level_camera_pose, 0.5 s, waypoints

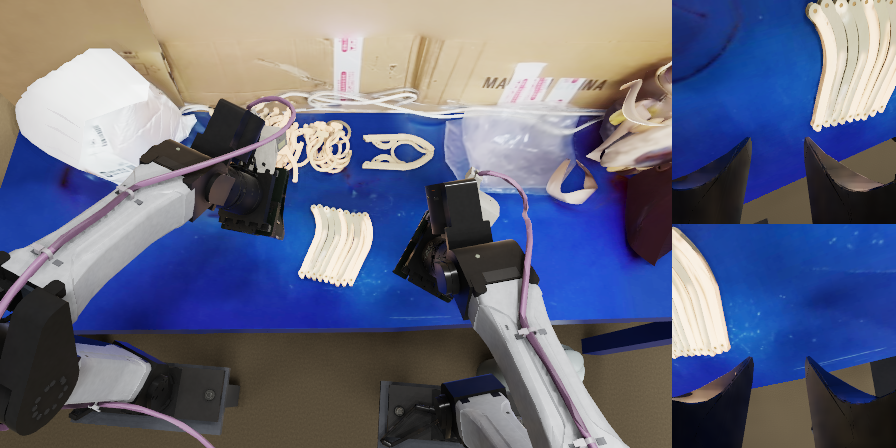R 124 742 180, -7 93 35, 87 23 -44, 39. L -100 744 251, 34 92 17, 92 -29 -26, 39. Camera 815, 1 94 33, 100 -1 0
R531685295493593535587523456039 L475686313534592517592471474039

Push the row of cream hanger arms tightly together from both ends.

R536670294491591541588527461040 L470670314539590521590469469040
